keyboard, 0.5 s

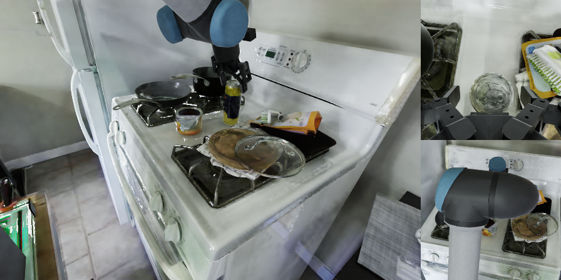R 87 216 665, 29 93 24, 64 0 -77, 84. Camera 350, 3 54 84, 100 -5 0

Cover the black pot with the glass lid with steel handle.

> r27
